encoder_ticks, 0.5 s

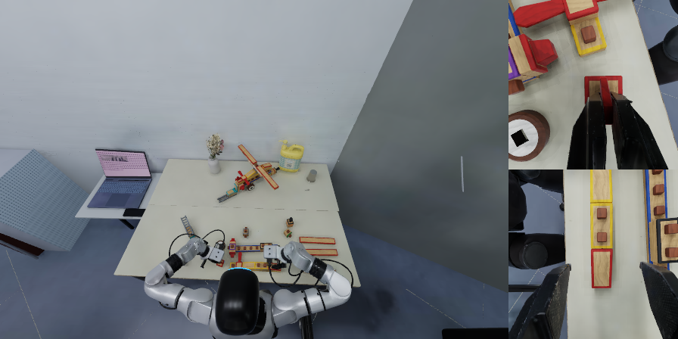R joints -72 -93 51 -43 59 51 52, 190 -115 151, 0 44 -90, 100 -2 -1, 51. L joints -50 84 -58 -18 -26 7 -64, 201 142 66, -14 -47 -87, -96 30 0, 6. Camera -57 -44 1066, 65 2 -76, 3 -100 -1
1234,995,2628,1555,2714,2631,2641,51,1477,3000,1384,1839,1754,2131,1315,6

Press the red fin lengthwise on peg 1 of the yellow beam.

1234,995,2628,1555,2714,2631,2641,52,1412,2957,1425,1601,1589,2532,1516,0
